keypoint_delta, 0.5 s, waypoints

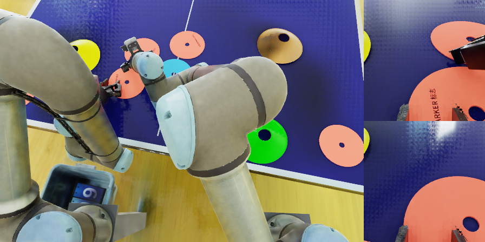R -214 745 579, -36 69 63, 85 -3 53, 45. L -295 745 468, 13 58 80, 99 -4 -14, 45. Camera 756, -2 93 37, 100 2 0

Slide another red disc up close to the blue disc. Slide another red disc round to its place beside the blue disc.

R506502503505502502498502496 L507501503503501499494501499
